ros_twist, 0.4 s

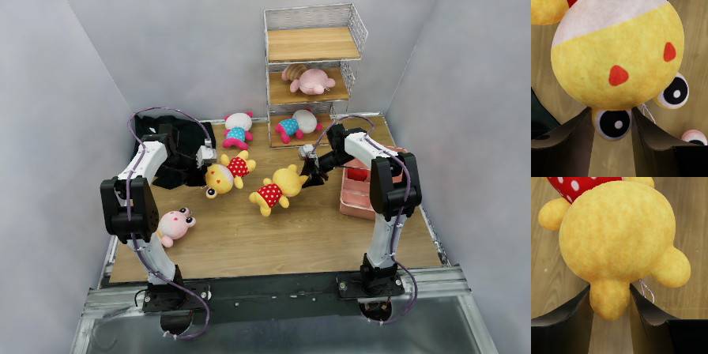R 336 -128 119, -12 85 -52, 98 17 5, 31. L 368 220 121, 11 -64 -76, -99 -16 0, 31. Camera -192 12 935, 56 -1 -83, -6 -100 -3

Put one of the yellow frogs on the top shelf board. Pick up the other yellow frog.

right_twist: {linear: {x: 0.000, y: 0.000, z: 0.002}, angular: {x: 0.00, y: 0.00, z: 0.01}}
right_gripper: {position: 0.000}
left_twist: {linear: {x: -0.002, y: -0.001, z: 0.000}, angular: {x: 0.00, y: 0.00, z: 0.00}}
left_gripper: {position: 0.000}
